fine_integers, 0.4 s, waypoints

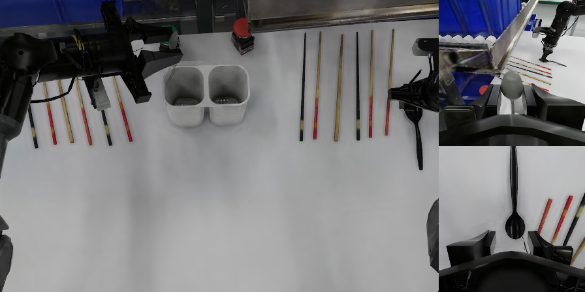R 517 -407 39, 19 1 -98, -1 100 1, 50. L 514 48 263, 34 -85 -40, -93 -37 0, 25. Camera 108 -30 1019, 31 0 -95, 1 -100 0
51658,-40710,3876,-78,29553,92,5012,51378,4831,26318,18372,-12360,11967,2499

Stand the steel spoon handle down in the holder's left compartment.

51649,-40708,3874,-78,29554,93,5031,51408,3500,29140,17655,-11160,12326,0
